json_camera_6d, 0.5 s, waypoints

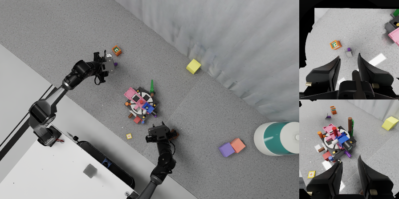R 44 125 1379, -15 -63 76, 97 -22 1, 35. L -210 -166 1399, 33 -21 92, 19 97 16, 42. Camera 1503, 1 -16 -99
{"right": {"position": [0.044, 0.125, 1.379], "rotation": [-0.165, -0.739, -0.653, 0.975, -0.224, 0.008], "gripper": 0.035}, "left": {"position": [-0.210, -0.166, 1.399], "rotation": [0.923, -0.122, -0.365, 0.190, 0.969, 0.157], "gripper": 0.042}}

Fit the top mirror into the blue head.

{"right": {"position": [0.037, 0.124, 1.381], "rotation": [-0.146, -0.742, -0.655, 0.973, -0.229, 0.042], "gripper": 0.035}, "left": {"position": [-0.218, -0.191, 1.509], "rotation": [0.816, -0.401, -0.417, 0.372, 0.916, -0.153], "gripper": 0.042}}
